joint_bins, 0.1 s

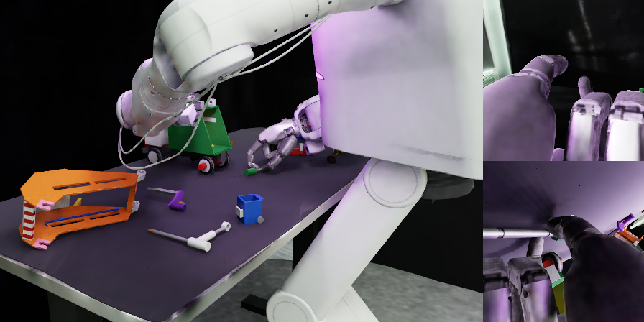R joints 72 -41 -30 102 -88 -38 -35, 367 -45 9, 10 57 -82, -98 18 0, 14, tips -36 -84 196, -33 -102 193, -18 -75 99, 1 -78 91, 19 -87 80. L joints 67 -47 6 73 -28 40 21, 442 70 243, -44 -85 27, 69 -52 -50, 24, tips -43 79 196, -41 110 196, -17 75 101, 3 76 93, 21 82 84. Camera -227 922 338, 54 -80 -26, -83 -56 0

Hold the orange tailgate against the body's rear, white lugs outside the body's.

129 126 128 130 128 129 128 44 128 128 128 128 128 128 128 128 128 128 128 128 128 128 128 127 123 128 135 129 126 128 71 128 128 128 128 128 128 128 128 128 128 128 128 128 128 128
